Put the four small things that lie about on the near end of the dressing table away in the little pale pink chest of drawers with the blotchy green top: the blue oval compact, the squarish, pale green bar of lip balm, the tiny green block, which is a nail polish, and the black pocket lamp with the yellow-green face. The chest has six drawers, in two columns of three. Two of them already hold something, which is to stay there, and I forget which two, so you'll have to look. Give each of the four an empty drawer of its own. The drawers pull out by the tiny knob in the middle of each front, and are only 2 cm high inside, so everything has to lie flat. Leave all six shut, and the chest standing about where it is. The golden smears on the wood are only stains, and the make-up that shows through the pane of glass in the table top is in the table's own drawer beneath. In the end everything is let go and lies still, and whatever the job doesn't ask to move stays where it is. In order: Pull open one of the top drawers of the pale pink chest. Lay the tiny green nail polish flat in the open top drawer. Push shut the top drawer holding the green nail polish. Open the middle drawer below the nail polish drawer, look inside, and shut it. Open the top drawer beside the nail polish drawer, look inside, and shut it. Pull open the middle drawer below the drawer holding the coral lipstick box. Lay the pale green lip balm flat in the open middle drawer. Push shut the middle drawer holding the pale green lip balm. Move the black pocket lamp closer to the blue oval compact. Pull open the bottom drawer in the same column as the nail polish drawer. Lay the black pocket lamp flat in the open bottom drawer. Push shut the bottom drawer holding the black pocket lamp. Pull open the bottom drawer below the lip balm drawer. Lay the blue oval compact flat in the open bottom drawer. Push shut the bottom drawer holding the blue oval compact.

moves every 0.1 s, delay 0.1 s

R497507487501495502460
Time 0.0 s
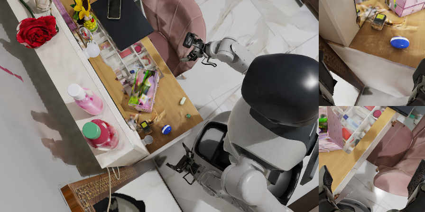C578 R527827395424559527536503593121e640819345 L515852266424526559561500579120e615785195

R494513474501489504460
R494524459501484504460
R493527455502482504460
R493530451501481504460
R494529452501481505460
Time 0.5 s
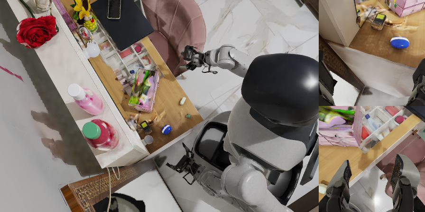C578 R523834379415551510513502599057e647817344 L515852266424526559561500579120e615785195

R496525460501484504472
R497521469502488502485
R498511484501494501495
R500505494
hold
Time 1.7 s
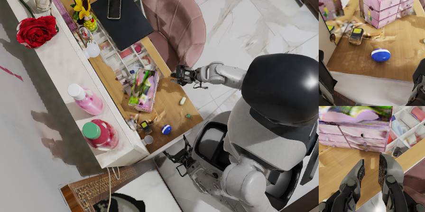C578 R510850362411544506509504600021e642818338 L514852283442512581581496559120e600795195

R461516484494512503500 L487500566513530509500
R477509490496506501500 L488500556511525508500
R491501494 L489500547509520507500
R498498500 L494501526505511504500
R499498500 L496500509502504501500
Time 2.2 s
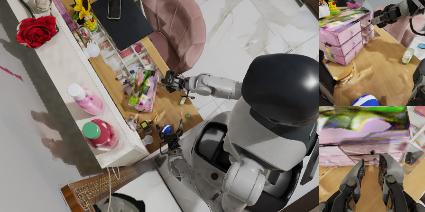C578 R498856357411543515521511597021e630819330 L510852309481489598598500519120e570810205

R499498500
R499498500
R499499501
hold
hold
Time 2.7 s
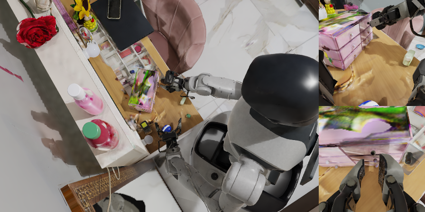C578 R498855357411543515521511597021e629819330 L510852310483488598599500517120e566811207

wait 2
R495502502502501501500
R491503503504501503500
R489504501504500503500
R489505501504500502500
R493503500
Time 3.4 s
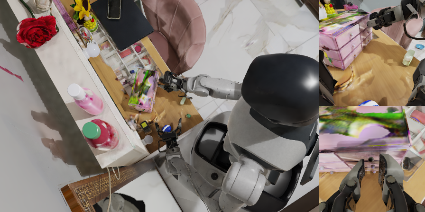C578 R495856359410539518522506597021e627819331 L510852310483488598599500517120e566811207

R497501499
hold
hold
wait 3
R499499499500500500480
R500500499500500500480
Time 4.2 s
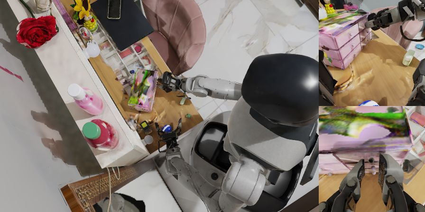C578 R493857359410538519522505597016e626819331 L510852310483488598599500517120e566811207

R500500500500500500490
R500500500500500500493
R501500500500500500493
R501501500500500500493
R500501500
R500500500
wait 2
R514500497
R528500494
R538501493
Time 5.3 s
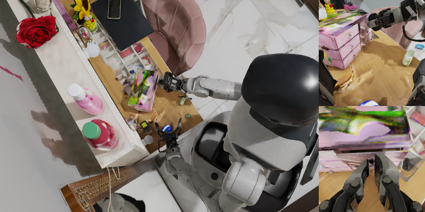C578 R497857358410538519523505597008e629819331 L510852310483488598599500517120e566811207

R540501492
R538500493
R535500493
R521500496
R508500499
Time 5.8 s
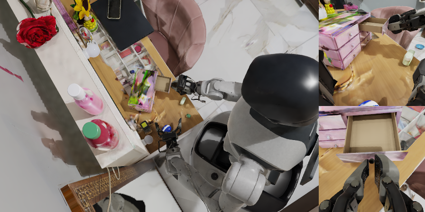C578 R513857354410538519522505597008e645817327 L510852310483488598599500517120e566810207

hold
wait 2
Le489496492
Le477491484
L502502501e470488483
L502502501e467487485
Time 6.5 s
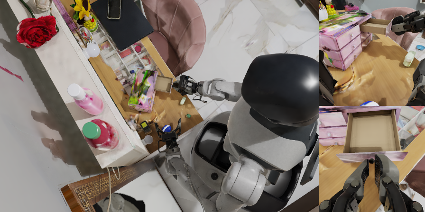C578 R515857354410538519522505597008e647816327 L509851311483487598599500517120e561809204

L501502499e464484486
L499503497e462483487
L499504496
L498505495
L496504494498497500500
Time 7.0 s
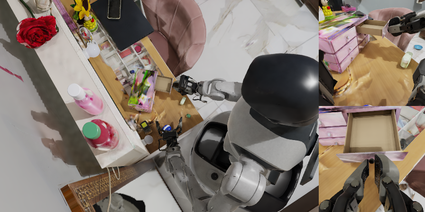C578 R515857354410538519522505597008e647816327 L511851312485487598599501515120e550805201

L497503496
L500502498
L501502499
hold
hold
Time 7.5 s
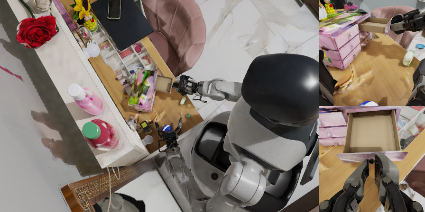C578 R515857354410538519522505597008e647816327 L510852311483488598599501517120e548803199

hold
hold
hold
R500500500500500500540 L493504498494494498460
R500500500500500500540 L486508496487487496460
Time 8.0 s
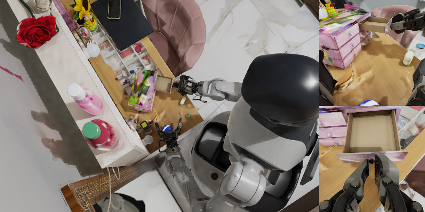C578 R515857354410538519522505597011e647816328 L509853310481491598598501519115e549803198

R508500490501492499536 L484509493482483495460
R517499480501485498516 L483510492480481494470
R523502471503477497505 L482510492480481494482
R523504464504470496500 L482510493480481494492
R523506462504468495500 L482509494480480494500
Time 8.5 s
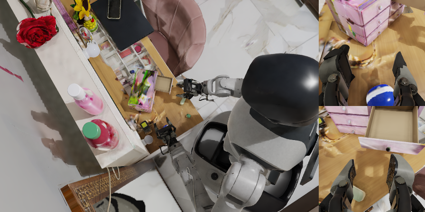C578 R521856345408540496497503600051e653815335 L499859307451526583587505549061e553800192

R522504463504468496500 L482509495480480494500
R521504463504468496500 L479509497482482494500
R521504464504468496500 L476510498484484495500
R521504464504468496500 L475508500491491498500
R521505465504468496500 L476509500497497499500
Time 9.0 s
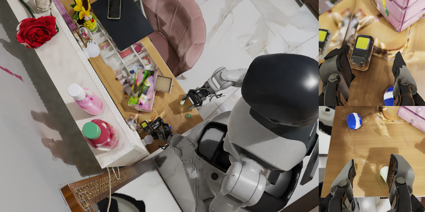C578 R532858326428548450443500582051e654814353 L487865303433554551568518571060e552804198

R511514474503478497500 L485508497
R502523483502488499500e479499526 L493502499
R500517490501495499500e488497520
R502509498502498499500
hold
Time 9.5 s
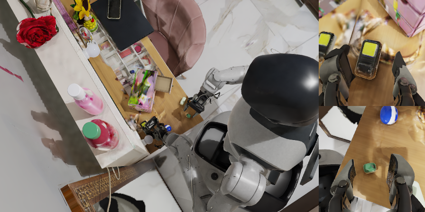C578 R535864316445552434423499564051e646814363 L482868303433556549567519572060e550805201

R501501498
R501501498
R501501498
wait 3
R500503500
R500506500
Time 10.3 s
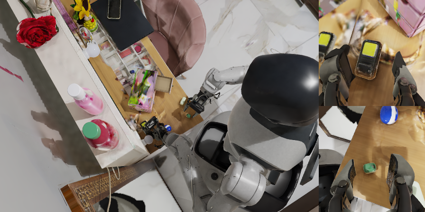C578 R535864316445552435423499564051e646813364 L482868303433556549567518572060e550805201

R500507500e495497511
R499506500e494496514
R501507502
R500506502
R499506501
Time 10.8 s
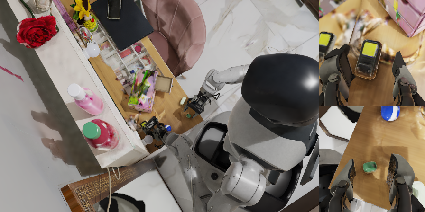C578 R536867316445552434423499564051e645812367 L482868303433556549567518572060e550805201

R499507501e494498509
R499506500e494497510
R500507501
R500506501
R499505501
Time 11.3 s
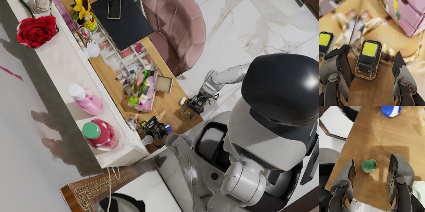C578 R535870316445552435423499564051e643812369 L482868303433556549567518572060e550805201

R499504500
R499503500
R499503499e495498506
R498504499e494498507
R500503501
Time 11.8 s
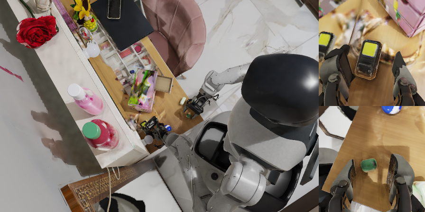C578 R535872316445552435423499564051e642812370 L482868303433556549567518572060e550805201

R500501502
hold
hold
hold
R499500500500499500460
R499500500500499500460
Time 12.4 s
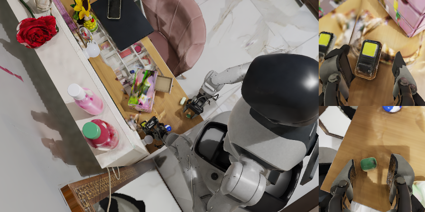C578 R535873316445552435423499564045e642811371 L482868303433556549567518572060e550805201

R500500500500500499461
R501500499499500499481
R500500499500500500489
R500500500500500500489
R500500500500500500489
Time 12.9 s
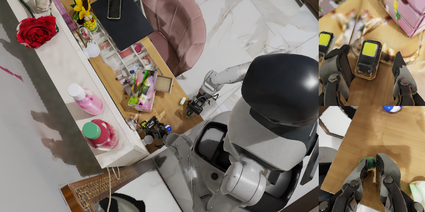C578 R535873316446552434423500564012e642811371 L482868303433556549567518572060e550805201

R499484501
R498469502500501499490
R488463513504508491490
R490478514504508490490
R482472517505510487490
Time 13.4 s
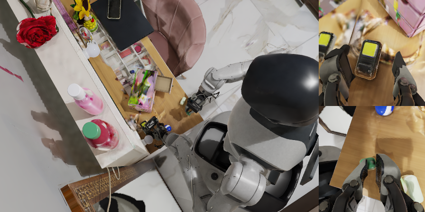C578 R534864319447559439427505568012e641811372 L482868303433556549567518572060e550805201

R478473526508516479490
R468461529509519478490
R467463528509518478490
R467467527509518478490
R467473528509519478490
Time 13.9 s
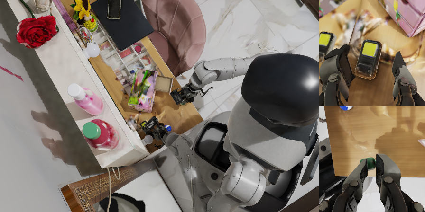C578 R525852333463586465456517588012e622811371 L482868303433556549567518572060e550805201

R468479527509518477490e419437555
R470488538512517475490e419418554
R469493549515519474490
R467493549516520475490
R468493540514519476490
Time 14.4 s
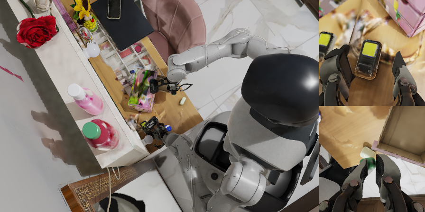C578 R513846346498599484496516599012e586785383 L482868303433556549567518572060e550805201

R473494533512516479490
R476494529511513483490
R484494519508507492490
R487493513507503499490e487490473
R494496505
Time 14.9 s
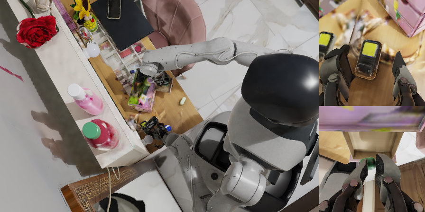C578 R504845357525597494519501598012e562763364 L482868303433556549567518572060e550805201

hold
hold
hold
hold
R500507501
R500514500
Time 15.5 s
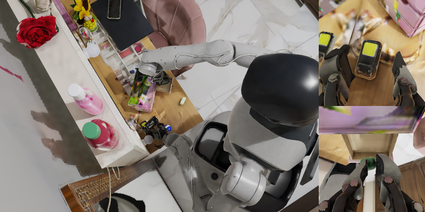C578 R503845358525597496520499598012e561762361 L482868303433556549567518572060e550805201

R501518499
R501517499
R501515500
R501513500
R500508499
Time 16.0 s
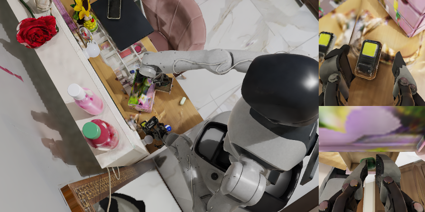C578 R503852358525597496520500598012e560768354 L482868303433556549567518572060e550805201

R500503500
hold
hold
hold
hold
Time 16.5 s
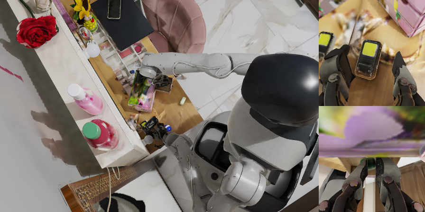C578 R503853358524597496520499598012e560769350 L482868303433556549567518572060e550805201

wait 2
R500500500500499500528
R500500500500499500528
R500500500500500500522
R500500499500500500505
R500487499
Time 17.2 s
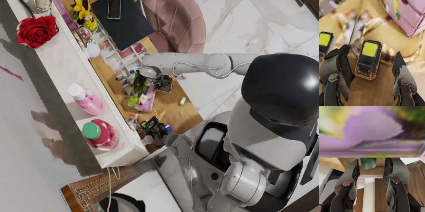C578 R503853358524597496519499598038e560768353 L482868303433556549567518572060e550805201

R500474499501500502500
R504475505503500515500e526456591
R509484505504500527500
R517490501505500534500e558479594
R520490499505500539500e567495584
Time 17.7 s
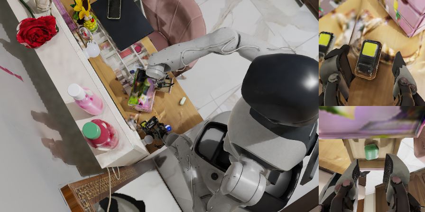C578 R503848357507600500520498598038e568759376 L482868303433556549567518572060e550805201

R522490497505500542500e572512570
R524492495505500542500e572527555
R526497494504500539500e568539537
R527505493503501532500
R522510497503502529500
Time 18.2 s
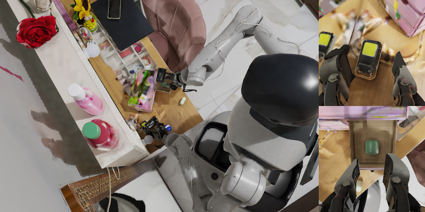C578 R509846355444582510520501598038e596767400 L482868303433556549567518572060e550805201

R522513495503501528500
R522516497504502527500
R521518497504502527500
R514526499502501517500
R509533502500501506500e517526484
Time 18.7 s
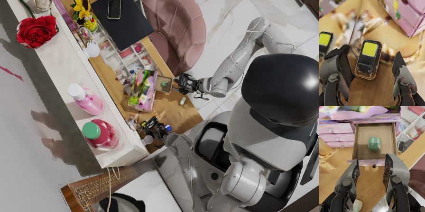C578 R516850353410542516519504598038e615787399 L482868303433556549567518572060e550805201

R500517502e509515490
R501507501
hold
R499499501
R498499501
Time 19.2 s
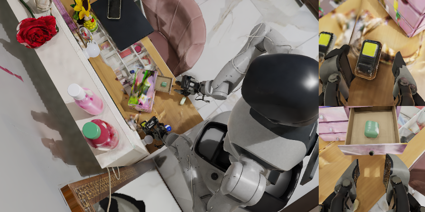C578 R517857354409539516520505598038e620793395 L482868303433556549567518572060e550805201

R498499501
hold
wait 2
R493500502501500500483
R487500503501500500483
R479498504500500501488
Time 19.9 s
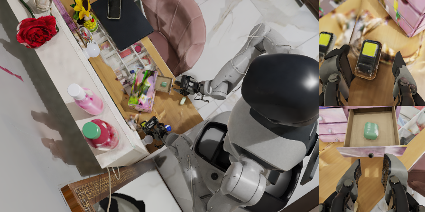C578 R516857354409538517520505598028e618793395 L482868303433556549567518572060e550805201

R475498505
R468498506
R464498507
R464497507
R467498507e485505490
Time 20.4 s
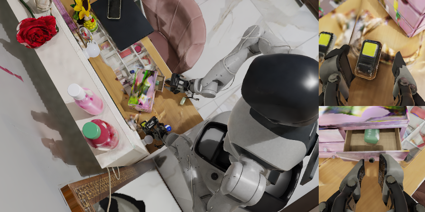C578 R502857357409538516520505598021e611794393 L482868303433556549567518572060e550805201

R475498505e490505491
R482499504
R491500501
R496499501
hold
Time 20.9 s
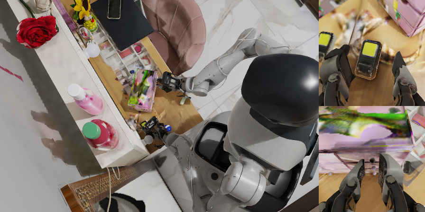C578 R493857358409538517520505598021e606795389 L482868303433556549567518572060e550805201

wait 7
R506510499
R512521499
R506527500
R496524500
R494513499
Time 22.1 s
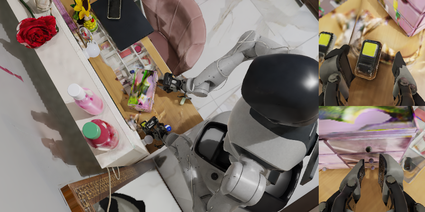C578 R494863359409537517520505598021e606797388 L482868303433556549567518572060e550805201

R499506498
R501502499
R501502499
R501502499
R501502499
R501501499
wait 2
R502501500499499495480
R502502500498499490480
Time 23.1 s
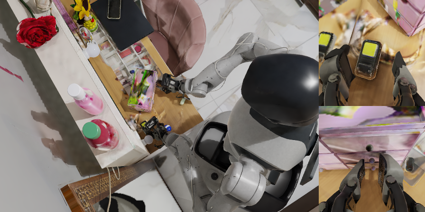C578 R493866358409539516520505598015e605798386 L482868303433556549567518572060e550805201

R500498502500499494491
R499498502501499499493
R513498499501500501494
R527498497501500501494
R537498495
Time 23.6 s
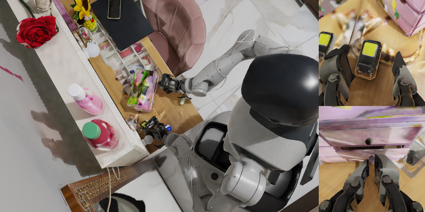C578 R497866358412546515520505598008e606796389 L482868303433556549567518572060e550805201

R539498495
R537498495
R533498496e529503504
R519498498e520503501
R507499501
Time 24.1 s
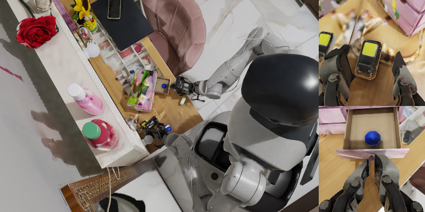C578 R514866354412546515519504598008e617796392 L482868303433556549567518572060e550805201

R500498502
R499498502
R499498502
R499498502
R499498502
R499498502
R499498501
R499498501
hold
R491498502500500500514
R482497504500500500514
R470498505499500500511
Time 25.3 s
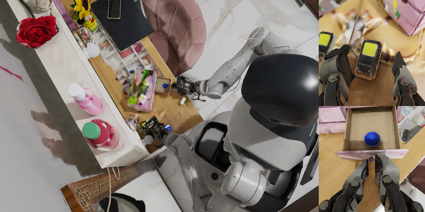C578 R513865356412545516519504598014e618797392 L482868303433556549567518572060e550805201

R465502504
R463502504
R464501503
R473501502e486506489
R480502500e491506490
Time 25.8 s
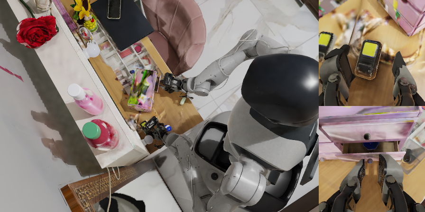C578 R496864359412545516519504598020e608797389 L482868303433556549567518572060e550805201

R492505498
R499505496
R501503497
R501503497
R501503497
R501503497
R501503497
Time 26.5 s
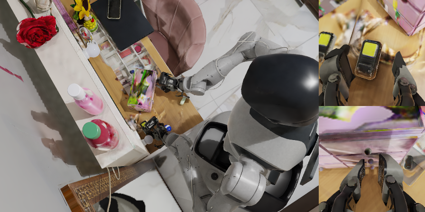C578 R492865360412545515520505598020e606798387 L482868303433556549567518572060e550805201

R501503498
R501502499
R501502499
R501502499
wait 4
R510489496
R520478492
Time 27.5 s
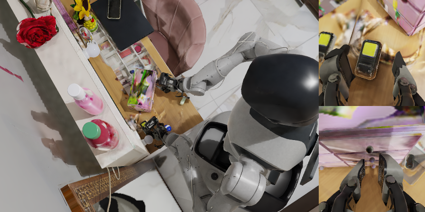C578 R493865359412546515520505598020e606799386 L482868303433556549567518572060e550805201

R511480469501500503500
R496486449502500505500
R487491433500499505500
R485492438500499505500e485524458
R482496465500499503500e491517469
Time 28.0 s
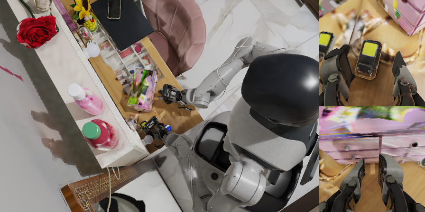C578 R493857339410540516519504598020e604802381 L482868303433556549567518572060e550805201

R481500488
R486498504
R493496503
R497498502
R498498502
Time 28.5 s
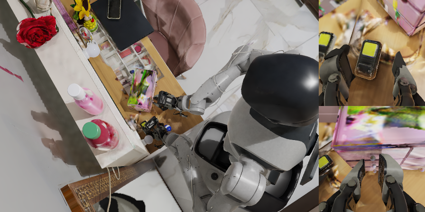C578 R488857333409539516519505598020e601806373 L482868303433556549567518572060e550805201

R499498501
hold
hold
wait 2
R499499500500499501481
R498498501500498501481
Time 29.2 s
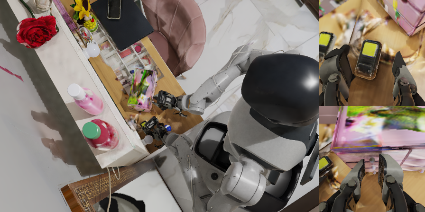C578 R488857334409538516519505598015e600806373 L482868303433556549567518572060e550805201

R499499502500498500490
R499499501500499500494
R513499498500500501494
R527499496500500501494
R538500494
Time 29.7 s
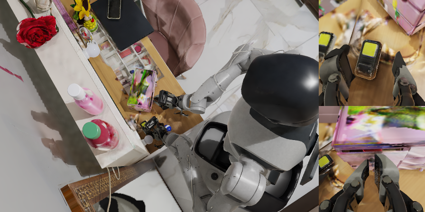C578 R490856333409538514518505598008e603806375 L482868303433556549567518572060e550805201

R540499493e534509504
R537499493e535510501
R535500494
R520500496
R508500498
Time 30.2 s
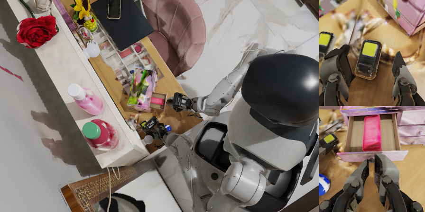C578 R507856331409538514518505598008e615809377 L482868303433556549567518572060e550805201

hold
hold
R492500501501500500514
R483501502501500500513
R470500504500500500511
R464500505e485505485
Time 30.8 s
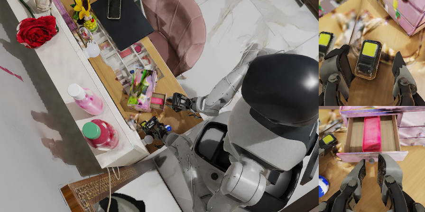C578 R504857331409538514518505598019e614809376 L482868303433556549567518572060e550805201

R463498507e486505483
R467500506
R475501504
R480499503
R489500501
